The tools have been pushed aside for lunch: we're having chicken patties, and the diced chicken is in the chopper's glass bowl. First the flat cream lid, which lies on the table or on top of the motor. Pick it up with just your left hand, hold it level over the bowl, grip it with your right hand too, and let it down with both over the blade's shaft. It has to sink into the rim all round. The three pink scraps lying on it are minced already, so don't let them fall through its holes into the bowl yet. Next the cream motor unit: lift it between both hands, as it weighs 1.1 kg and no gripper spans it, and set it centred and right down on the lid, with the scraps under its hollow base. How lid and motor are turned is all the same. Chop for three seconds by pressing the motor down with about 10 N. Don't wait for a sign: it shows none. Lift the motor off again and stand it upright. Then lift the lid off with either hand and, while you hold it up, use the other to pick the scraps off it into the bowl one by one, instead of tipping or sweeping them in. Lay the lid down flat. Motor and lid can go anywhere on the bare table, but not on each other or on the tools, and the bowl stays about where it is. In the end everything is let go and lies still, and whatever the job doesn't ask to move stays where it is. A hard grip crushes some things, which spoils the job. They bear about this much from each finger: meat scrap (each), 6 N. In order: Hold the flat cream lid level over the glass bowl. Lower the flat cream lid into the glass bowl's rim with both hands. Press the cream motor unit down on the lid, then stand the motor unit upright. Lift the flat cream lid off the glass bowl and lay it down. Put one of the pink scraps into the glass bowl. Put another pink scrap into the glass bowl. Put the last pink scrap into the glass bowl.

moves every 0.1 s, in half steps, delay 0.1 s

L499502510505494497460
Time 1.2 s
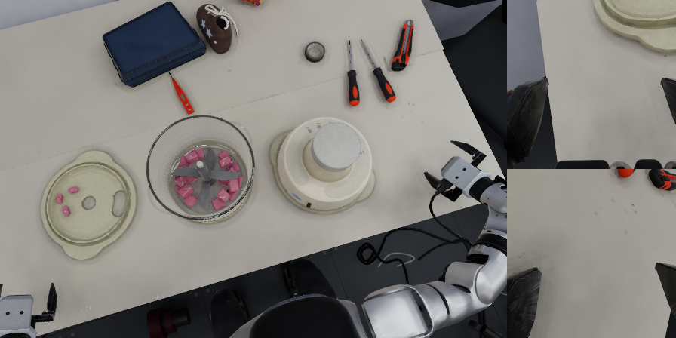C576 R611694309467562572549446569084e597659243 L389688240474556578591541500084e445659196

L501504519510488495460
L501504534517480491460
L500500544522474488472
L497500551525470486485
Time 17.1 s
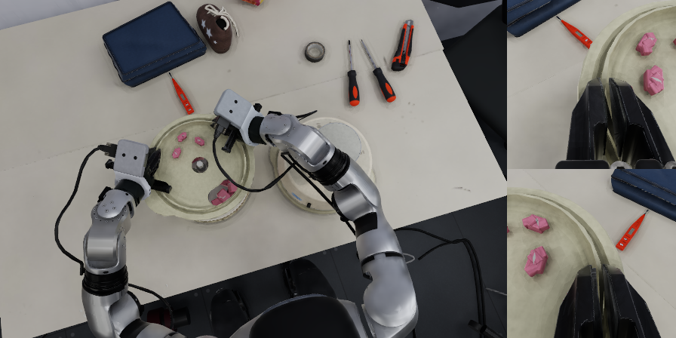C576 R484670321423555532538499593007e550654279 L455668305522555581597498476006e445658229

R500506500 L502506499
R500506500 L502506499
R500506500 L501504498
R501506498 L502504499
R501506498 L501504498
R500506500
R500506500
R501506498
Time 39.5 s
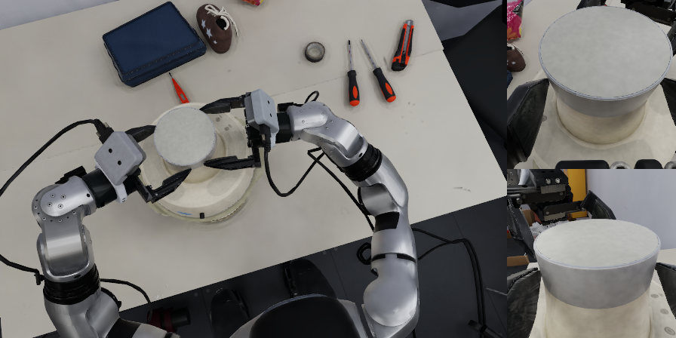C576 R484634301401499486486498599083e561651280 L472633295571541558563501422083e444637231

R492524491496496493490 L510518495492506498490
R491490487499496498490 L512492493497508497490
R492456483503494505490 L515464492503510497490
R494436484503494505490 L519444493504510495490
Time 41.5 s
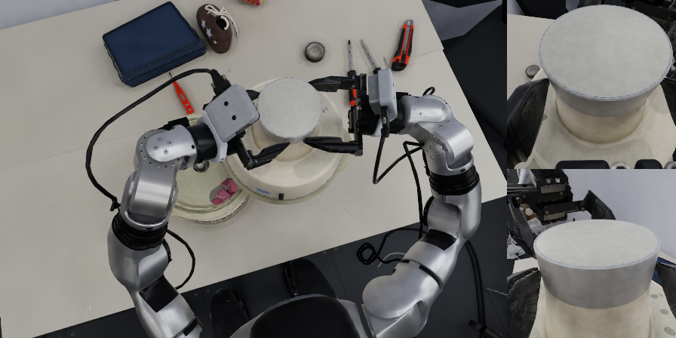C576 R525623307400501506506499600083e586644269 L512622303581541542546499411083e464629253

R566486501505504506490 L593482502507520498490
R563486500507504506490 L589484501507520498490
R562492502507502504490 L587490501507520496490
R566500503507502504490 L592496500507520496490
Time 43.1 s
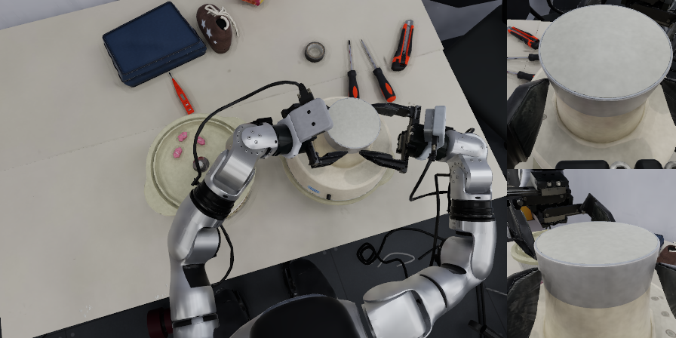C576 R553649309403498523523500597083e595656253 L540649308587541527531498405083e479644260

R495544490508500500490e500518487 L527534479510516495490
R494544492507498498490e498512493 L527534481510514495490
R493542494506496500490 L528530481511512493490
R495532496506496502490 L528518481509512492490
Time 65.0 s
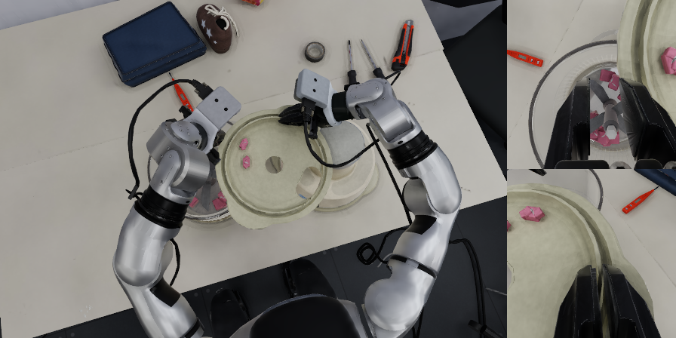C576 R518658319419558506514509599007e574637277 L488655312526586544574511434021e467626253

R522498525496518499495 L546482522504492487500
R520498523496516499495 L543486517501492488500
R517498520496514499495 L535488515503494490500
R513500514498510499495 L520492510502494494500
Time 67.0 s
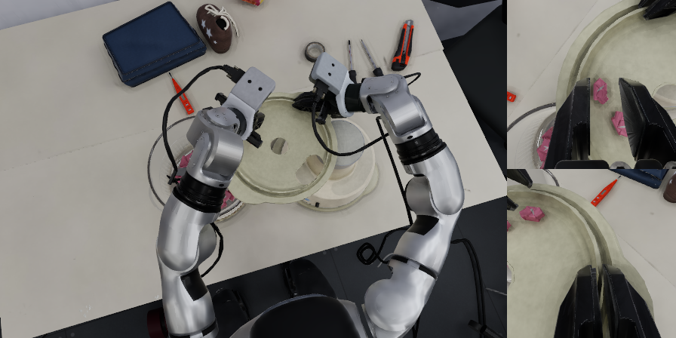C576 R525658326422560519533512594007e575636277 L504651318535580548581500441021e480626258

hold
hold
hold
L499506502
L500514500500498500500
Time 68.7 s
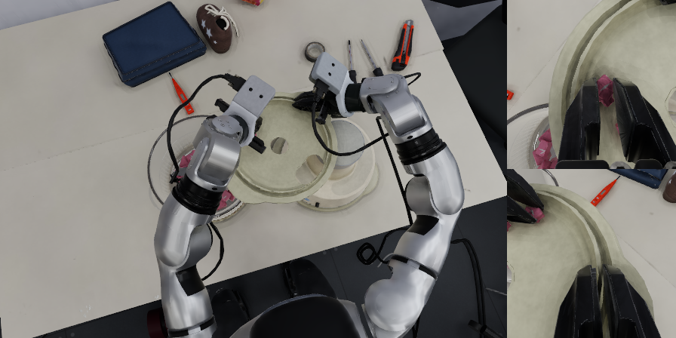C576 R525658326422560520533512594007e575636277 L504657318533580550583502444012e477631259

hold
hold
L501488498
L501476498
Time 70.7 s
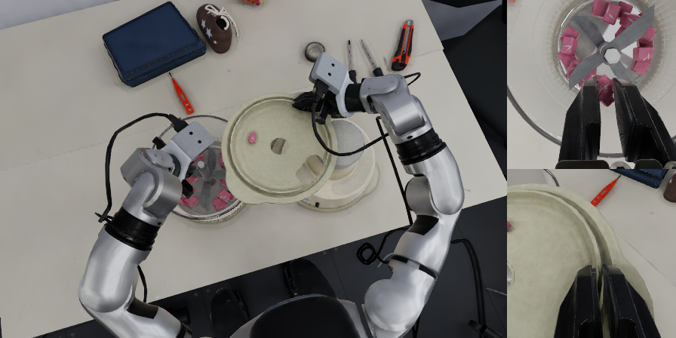C576 R525658326422560519533512594007e575636277 L472666296517595524572505431012e455626244

L465550463486508506500
L476540476491506503500
L488534492
L493534502
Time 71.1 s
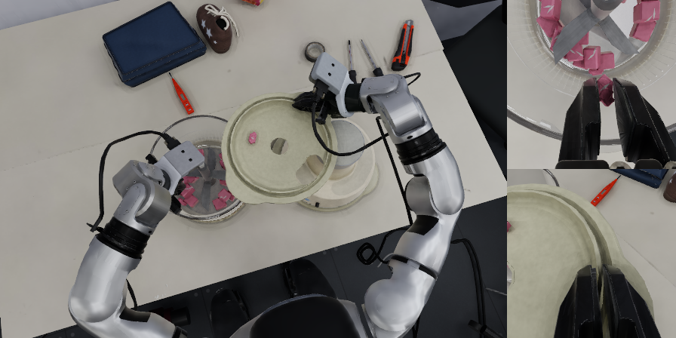C576 R525658326422560519533512594007e575636277 L467675289516598514569500427012e451629241

L498532506
L503522509
L504512507502500499500
L502508507
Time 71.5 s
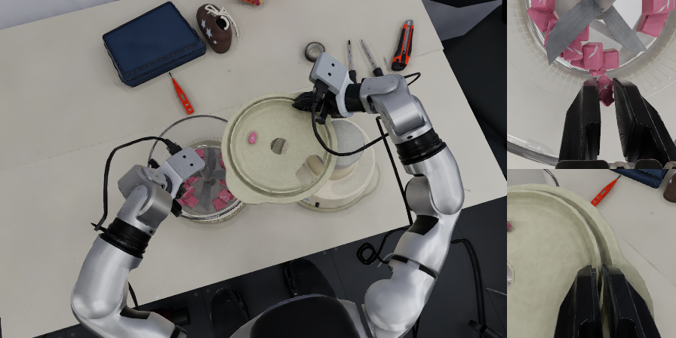C576 R525658326422560519533512594007e575636277 L466681289514598513569500427012e450632241

L502508509
L502512509
L502510509
L502510509
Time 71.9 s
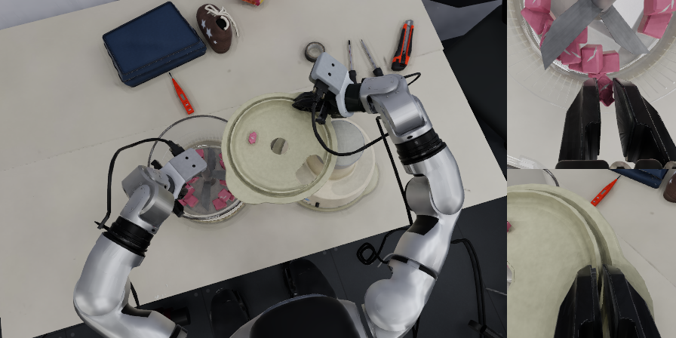C576 R525658326422560519533512594007e575636277 L466684289514598513568500427012e450633242

L502506509
L502500509
L500496508
L500496508
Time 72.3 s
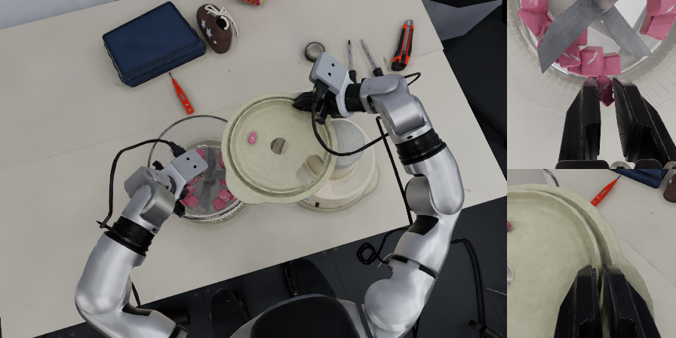C576 R525658326422560519533512594007e575636277 L467686289514598513568500427012e450634242

L500496506
L500496506
L501496504
L499498504
hold
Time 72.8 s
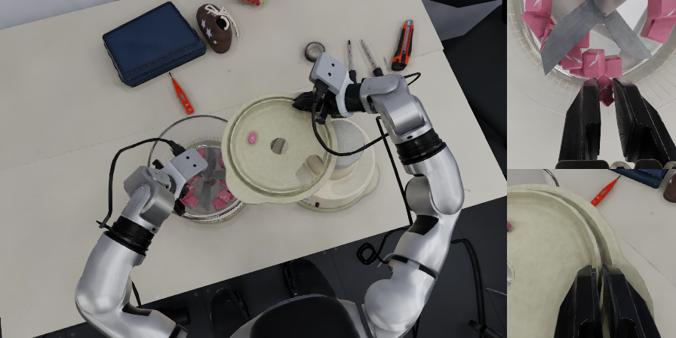C576 R525658326422560519533512594007e575636277 L467685290515598514569500427012e450634242

hold
hold
hold
L500500500500500500510
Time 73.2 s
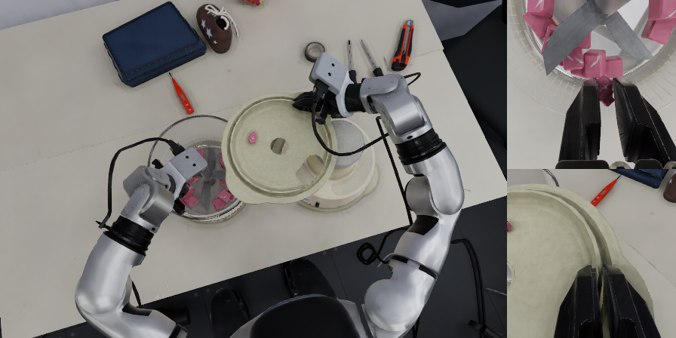C576 R525658326422560519533512594007e575636277 L467685290515598514569500427012e450634242

L500500500500500500510
L500500500500500500505
hold
hold
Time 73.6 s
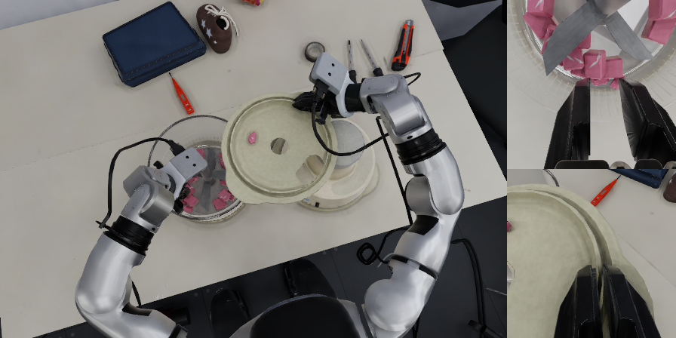C576 R525658326422560519533512594007e575636277 L467685290515598514569500427021e450634242

hold
R508500507500506500495 L499480498
R517500513498512499495 L497458495
R529500523498520501495 L498436499502500501500
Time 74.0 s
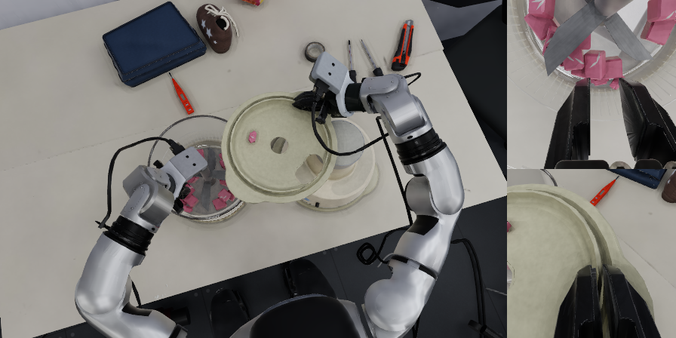C576 R525658327423560521534511593007e575636277 L467683290516598515569500427021e451633242

R539502530496524501495 L497428503504498501500
R529500521498518501495 L495450503
R530504519498518499495 L503458520510496501500
R531502522498520501495 L515456536518496501500
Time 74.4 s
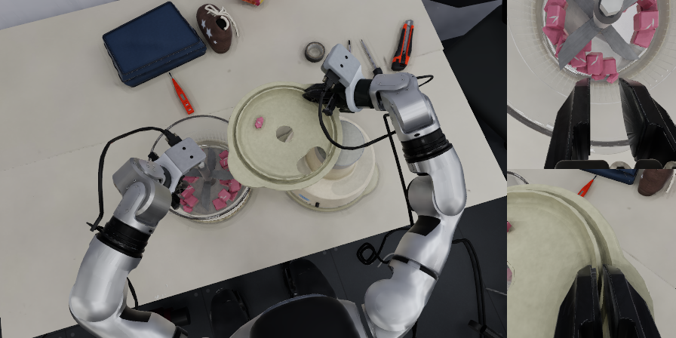C576 R530657332426560530545512588007e575636276 L468672291516597518568502427021e452627242

R528504519498518501495 L518456539519496499500
R525506516496516501495 L522456544521496498500
R521506513496514501495 L526456552526496497500
R519504512496512501495 L528456552526498497500
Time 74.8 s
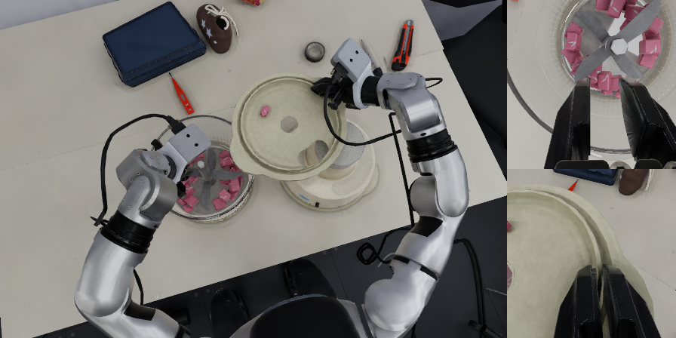C576 R535657335429560537554512583007e576636276 L472665298517594529569510429021e455626244

R513504506498506501495 L530454555526496497500
R508504502 L533452558528496496500
L530454553526496495500
R502504499 L533454549525494493500
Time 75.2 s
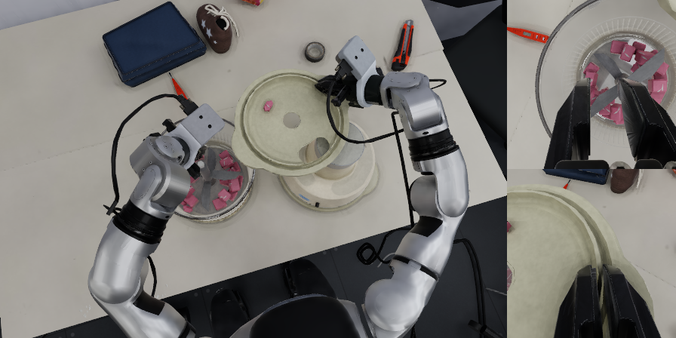C576 R536658336430560539557513581007e576636276 L478658307519588543570519431021e459626248

L541452552524492490500
L537456544522492490500
L538458540521488485500
L546456541520488481500
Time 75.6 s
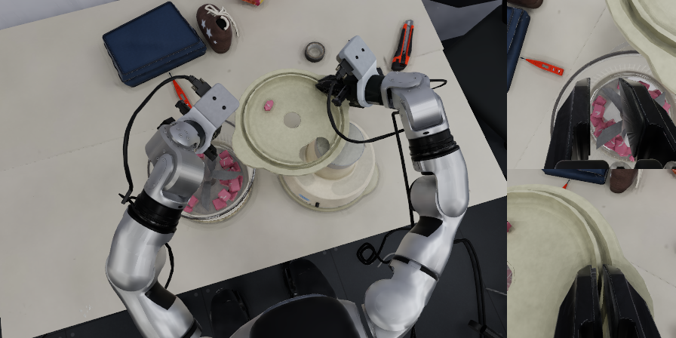C576 R537658336430560540557513581007e576636276 L485652316521581555574524437021e465625252

L544464534516490482500
L547476533509486482500
L556480531508486479500
L548486520505490485500
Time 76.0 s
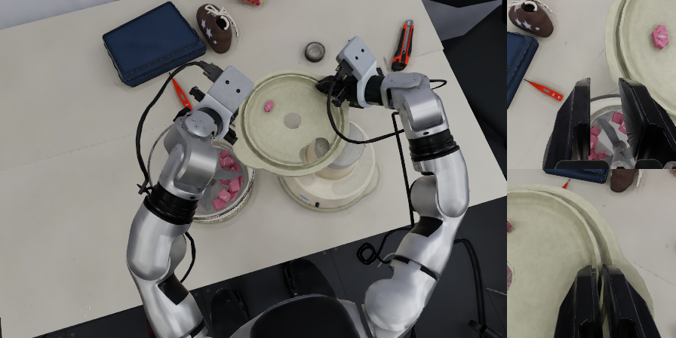C576 R537658336430560539557514581007e576636276 L495647322526573563580520444021e471626255

L536496513500488485500
L536506506495490488500
L539510503493492488500
L528510504495492490500
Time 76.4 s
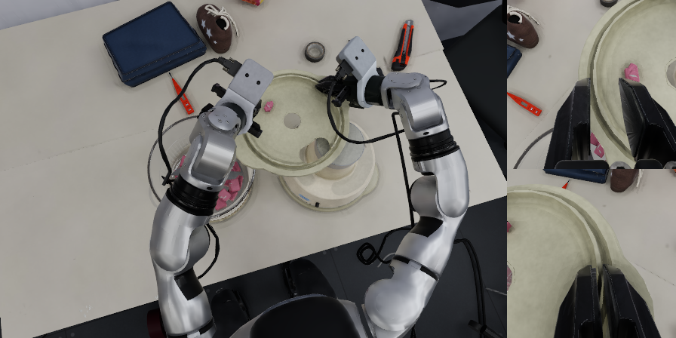C576 R537658336430560539557514581007e576636276 L503648324530571564585511449021e478627258

L520502502497494495500
L516502501497496497500
L513502500499498498500
L515502500499498498500
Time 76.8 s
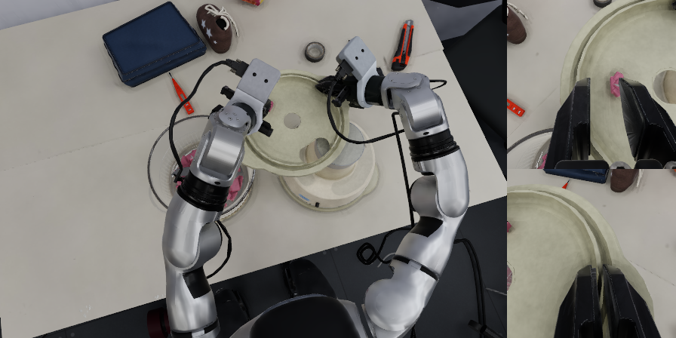C576 R537658336430560539557514581007e576636276 L507650325531572563587504452021e482628259

L516502501499498498500
L516504501499498498500
L514498502501498498500
L512496501
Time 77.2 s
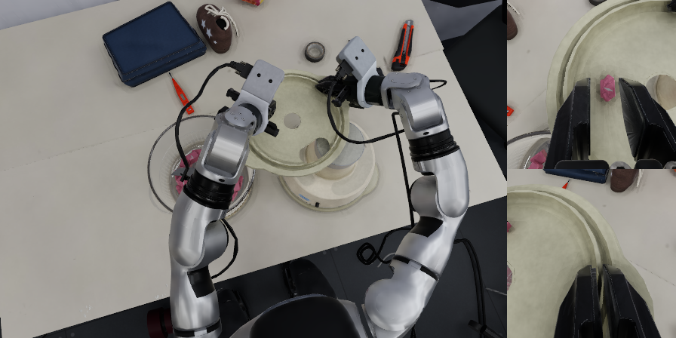C576 R537658336430560539557514581007e576636276 L510652325532572561588500453021e484628259

L506496502
L504492501
L502494501
L502492501
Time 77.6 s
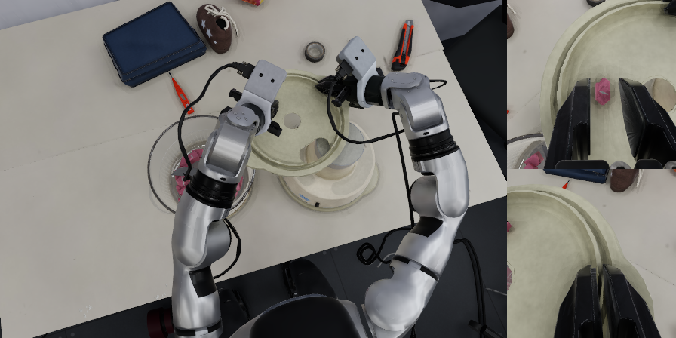C576 R537658336430560539557514581007e576636276 L511652325532572561589499454021e484628259

L502492501
L502494501
L500496500
hold
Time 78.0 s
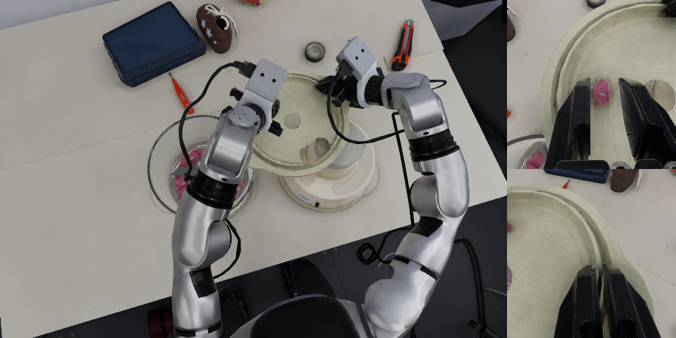C576 R537658336430560539557514581007e576636276 L511651325532572562589500453021e485628259

hold
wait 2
L499506502
L499514502
L501526502
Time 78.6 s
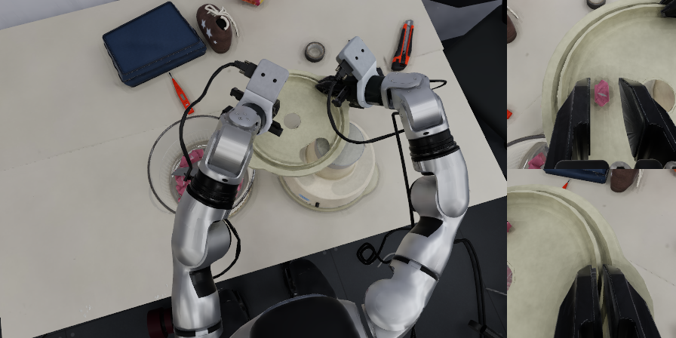C576 R537658336430560539557514581007e576636276 L511651325532572562588501453021e484628259

L501532502
L503526503
L503520503499498498500
L504512501
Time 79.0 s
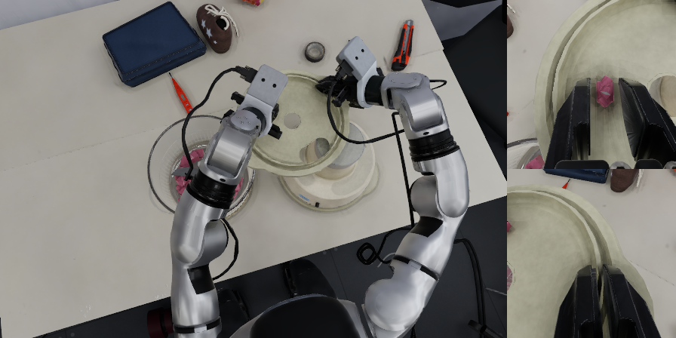C576 R537658336430560539557514581007e576636276 L511656326531572562588502453021e483632260

L504508501
L502508499
L502506501
L502506499499500498490
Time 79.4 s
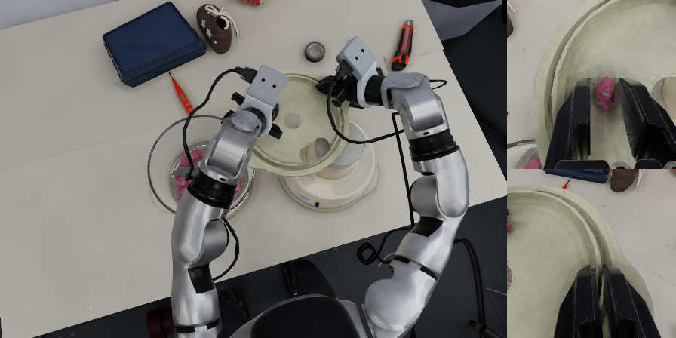C576 R537658336430560539557514581007e576636276 L511657326531572562589502454021e483632260

L502504499499500498490
L502502499500502500495
hold
hold
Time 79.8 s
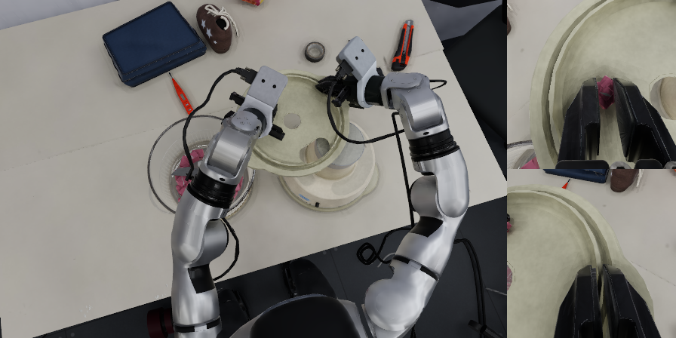C576 R537658336430560539557514581007e576636276 L511657326532572562589501454012e483632260

hold
L500488500
L500476500
L482468497499502504500
L462472493498504508500
L437486486499510512500
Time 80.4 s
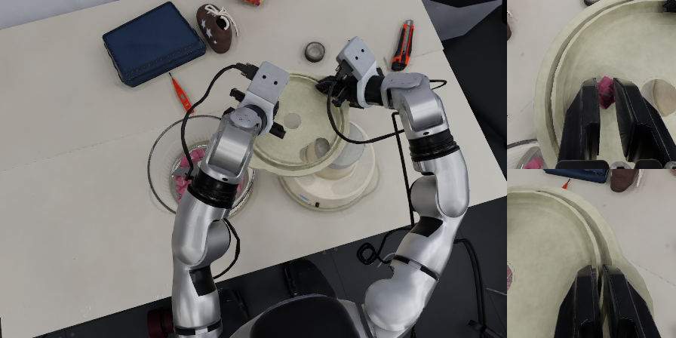C576 R537658336430560539557514581007e576636276 L511653325533572561588501452012e483629259

L422500481497512516500
L429506479497516518500
L438518471492516519500
L435524466491514518500
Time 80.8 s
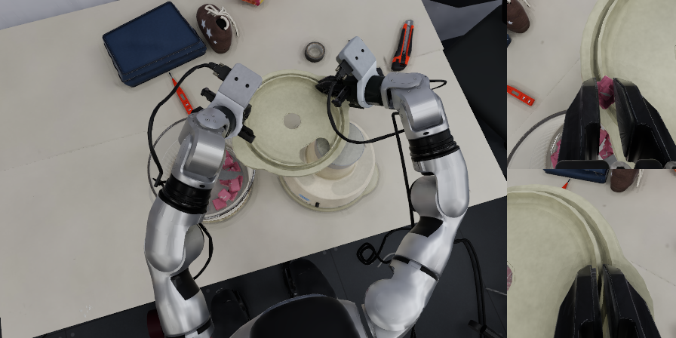C576 R537658336430560539557514581007e576636276 L498652322532575557584506446012e474628257

L432528461488514519500
L460520474492512512500
L463524470490510512500
L455528462486508513500
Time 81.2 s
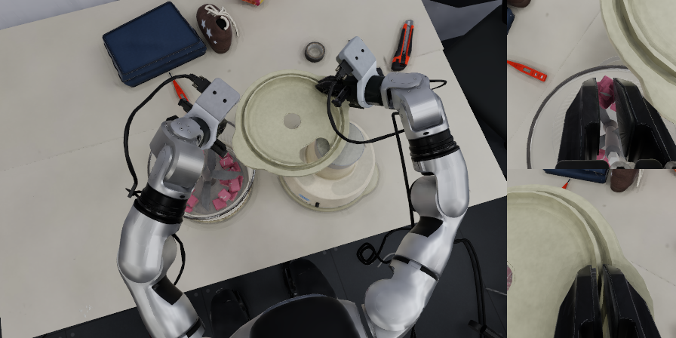C576 R537658336430560539557514581007e576636276 L488656316529582550578510439012e466628253

L441532453483508516500
L462524468488506511500
L467526465486506511500
L461528455483506509500
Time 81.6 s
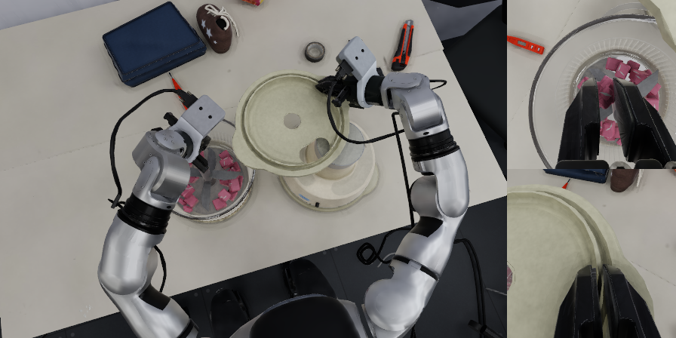C576 R537658336430560539557514581007e576636276 L480660309525588541575510434012e460628250

L451532446480506513500
L455534441478506512500
L459536440476506512500
L461534443476506510500
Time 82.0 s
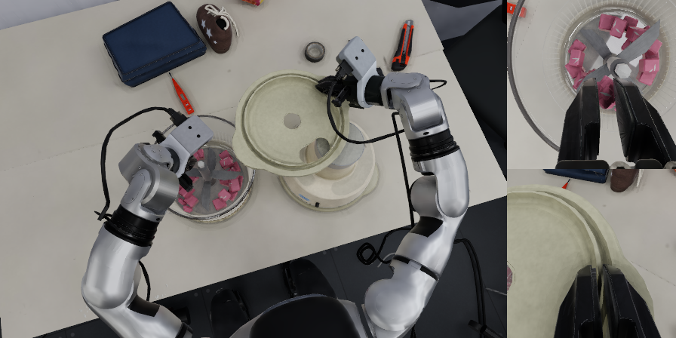C576 R537658336430560539557514581007e576636276 L473666299520594529572506430012e455627245

L465542450481506509500
L470546460485504508500
L481536473490502505500
L492532491
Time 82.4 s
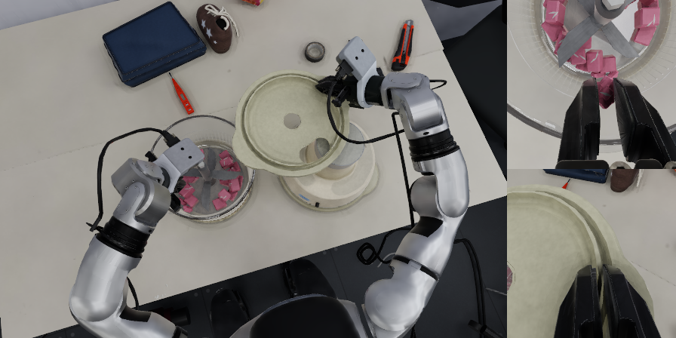C576 R537658336430560539557514581007e576636276 L467674290516597515569500427012e451629241

L495532503
L498532506
L506522508
L506512508502500499500
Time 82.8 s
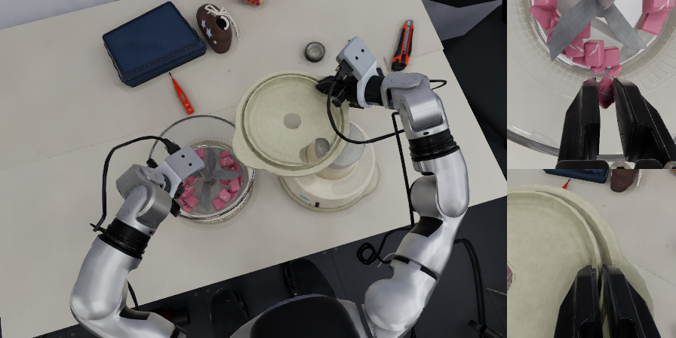C576 R537658336430560539557514581007e576636276 L465680288514598514569500428012e450632241

L505508510
L503510509
L500514508
L502512509
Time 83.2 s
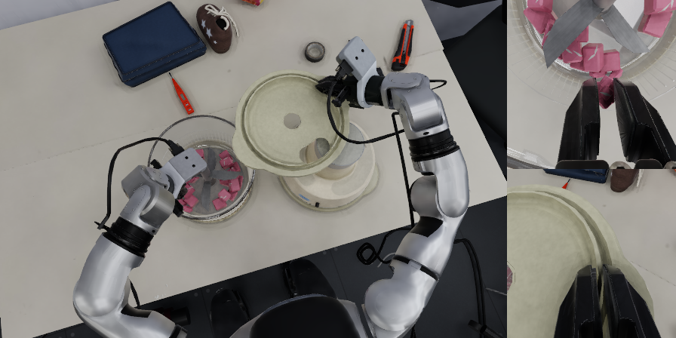C576 R537658336430560539557514581007e576636276 L466683289513598513568500427012e450633242

L503510509
L503506509
L502500509
L500496508
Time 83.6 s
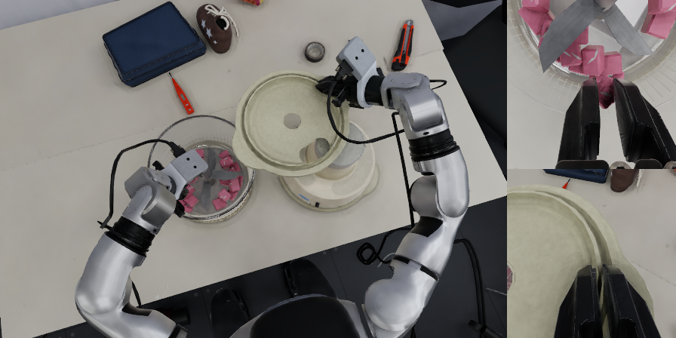C576 R537658336430560539557514581007e576636276 L466686289513598513568501427012e450635242

L500496506
L500496506
L500496506
L500496506
hold
